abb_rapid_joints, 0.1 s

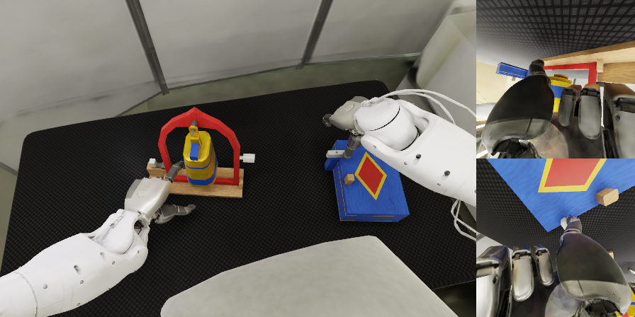R joints 68 -57 14 86 -125 37 -9, 530 -325 93, 1 -26 -97, -100 0 -1, 92, tips -58 -43 201, -57 -149 201, -20 -77 99, -1 -80 93, 17 -86 82. L joints 87 -44 -40 89 -85 -40 -14, 500 117 51, 30 -49 -82, 94 1 34, 92, tips -61 45 198, -62 155 198, -21 76 101, -1 78 95, 16 83 83. Camera 176 45 780, 46 -11 -88, -23 -97 0
T_ROB_R: MoveAbsJ [68.3,-57.3,14.0,85.7,-124.8,36.6,-8.9], vmax, fine, tool0;
T_ROB_R: g_MoveTo 91.9;
T_ROB_R: Set_thumb [-58.1,-42.9,200.9];
T_ROB_R: Set_index [-56.9,-149.3,201.3];
T_ROB_R: Set_middle [-19.9,-76.7,99.2];
T_ROB_R: Set_ring [-0.7,-79.9,92.8];
T_ROB_R: Set_little [16.9,-86.4,81.7];
T_ROB_L: MoveAbsJ [86.7,-43.5,-40.1,88.7,-85.3,-39.8,-14.2], vmax, fine, tool0;
T_ROB_L: g_MoveTo 92.3;
T_ROB_L: Set_thumb [-61.3,45.4,198.4];
T_ROB_L: Set_index [-62.2,154.5,198.1];
T_ROB_L: Set_middle [-21.2,75.5,101.0];
T_ROB_L: Set_ring [-0.8,77.5,94.9];
T_ROB_L: Set_little [16.4,83.3,83.3];

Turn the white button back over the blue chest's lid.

T_ROB_R: MoveAbsJ [68.3,-57.9,14.1,87.1,-124.5,37.0,-9.2], vmax, fine, tool0;
T_ROB_R: g_MoveTo 94.6;
T_ROB_R: Set_thumb [-58.1,-43.3,201.0];
T_ROB_R: Set_index [-56.5,-148.5,201.5];
T_ROB_L: MoveAbsJ [86.7,-42.1,-40.1,89.9,-86.1,-39.9,-16.9], vmax, fine, tool0;
T_ROB_L: g_MoveTo 95.0;
T_ROB_L: Set_thumb [-61.3,45.6,198.5];
T_ROB_L: Set_index [-62.0,154.1,198.2];
